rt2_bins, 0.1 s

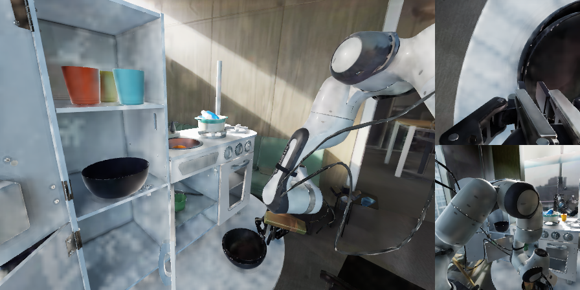R 455 -165 80, 14 11 -98, 76 62 18, 18. Camera 131 413 643, 71 -65 -27, -67 -75 4

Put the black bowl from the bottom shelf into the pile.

0 129 137 144 129 128 118 204
